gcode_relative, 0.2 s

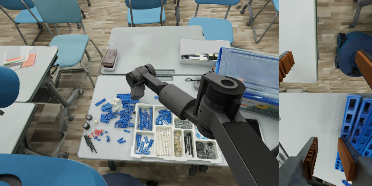R 561 -87 31, 29 36 -89, -94 -6 -33, 22. L 305 434 224, -2 -3 -100, 7 -100 2, 68. Camera 79 -212 749, 54 10 -84, 7 -100 -7

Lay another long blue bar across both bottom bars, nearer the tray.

T1 G91 G1 X1.6 Y-1.3 Z-3.0 A0.0 B0.1 C-0.1 S21.7
